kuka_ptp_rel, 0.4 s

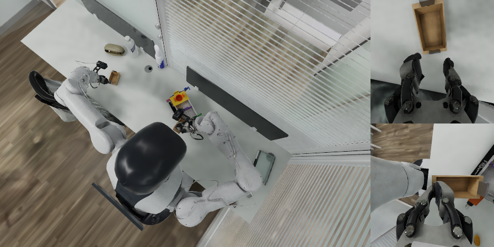R joints 17 -62 -14 -101 29 -28 57, 271 56 294, -42 55 -72, 90 14 -42, 3. L joints 126 11 -64 -60 -29 -28 -16, 230 750 96, 33 10 -94, 30 -95 0, 42. Camera 139 -96 1312, 17 13 -98, 63 -77 1

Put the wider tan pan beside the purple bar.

R: PTP_REL {A1 3.91, A2 -8.74, A3 -0.41, A4 -0.39, A5 -9.32, A6 24.34, A7 -7.46}
R: GRIP(0.0)
L: GRIP(43.5)
